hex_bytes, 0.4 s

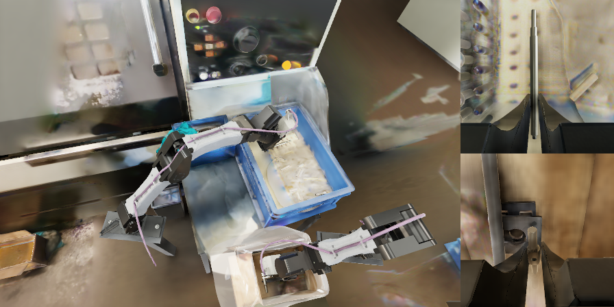R 236 1000 64, -30 95 -6, -18 1 98, 13. L 184 841 496, 63 74 25, 37 0 -93, 9. Camera 1043, 1 88 48, 100 -2 0

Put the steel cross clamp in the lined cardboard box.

7FC7FE7FE800800800FFF8038028027FF7FF800FFF
